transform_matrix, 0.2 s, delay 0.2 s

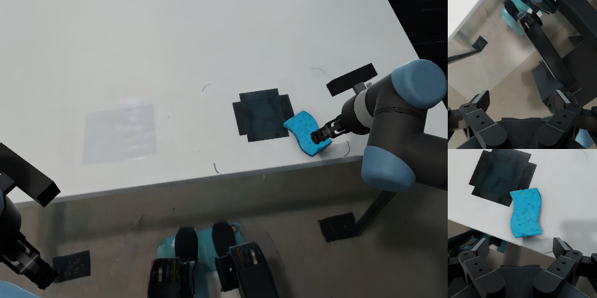R 595 -301 120, 34 17 -92, 37 -93 -3, 85. L 329 243 294, -4 3 -100, -67 -74 1, 85. Camera 136 -9 856, 51 -6 -86, -12 -99 0
right matrix: 0.861 0.375 0.345 0.595 0.337 -0.927 0.166 -0.301 0.382 -0.026 -0.924 0.120; gripper: 0.085
left matrix: 0.741 -0.670 -0.040 0.329 -0.670 -0.742 0.026 0.243 -0.047 0.008 -0.999 0.294; gripper: 0.085

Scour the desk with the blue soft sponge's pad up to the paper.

right matrix: 0.790 0.495 0.362 0.620 0.450 -0.869 0.207 -0.307 0.417 0.000 -0.909 0.075
left matrix: 0.741 -0.670 -0.040 0.329 -0.670 -0.742 0.026 0.243 -0.048 0.008 -0.999 0.294
